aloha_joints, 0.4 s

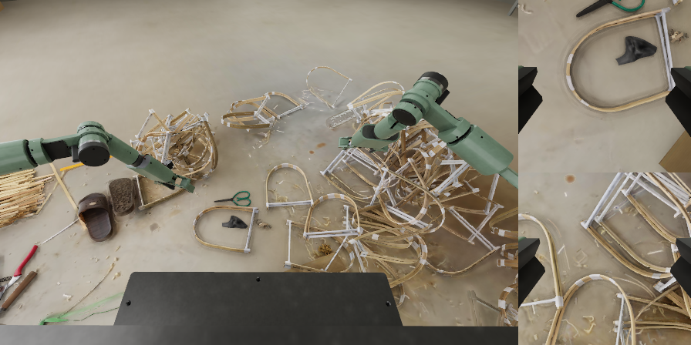R joints 151 -56 -129 -91 39 95 56, 725 -337 318, 56 -8 -82, -14 -99 0, 75. L joints 40 52 -28 -94 -67 56 -40, 619 258 228, 19 -41 -89, -38 -87 32, 74. Torso joints 16. Base. Camera 106 -1 899, 66 0 -75, 0 -100 0
[0.699, 0.905, -0.480, -1.640, -1.165, 0.975, -0.704, 0.98, 2.635, -0.980, -2.247, -1.584, 0.679, 1.654, 0.979, 1.00, 0.016, 0.000, 0.000, 0.000]

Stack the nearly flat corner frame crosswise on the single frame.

[0.699, 0.905, -0.480, -1.640, -1.165, 0.975, -0.704, 0.99, 2.635, -0.980, -2.247, -1.584, 0.679, 1.654, 0.979, 1.00, 0.016, 0.005, 0.008, 0.041]
